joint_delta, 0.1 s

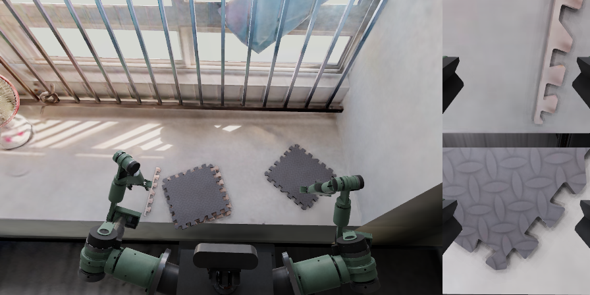R joints 117 -73 -69 -118 24 133 15, 409 -435 68, 27 0 -96, -11 -99 -2, 75. L joints 50 81 -88 -108 -31 143 -35, 400 458 78, -3 2 -100, -1 -100 -2, 75. Camera -107 -1 1380, 51 3 -86, 4 -100 -1

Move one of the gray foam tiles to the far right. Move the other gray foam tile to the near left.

R523485428506457504599500 L497502502500500501498500
